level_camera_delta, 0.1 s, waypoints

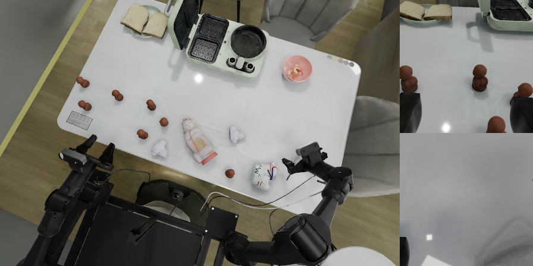R 388 863 91, -22 88 42, 91 2 42, 83. L -339 743 126, 35 31 89, 93 0 -37, 56. Camera 944, 0 98 21, 100 0 0

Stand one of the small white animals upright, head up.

R550514479514498508501 L500500500500500500501
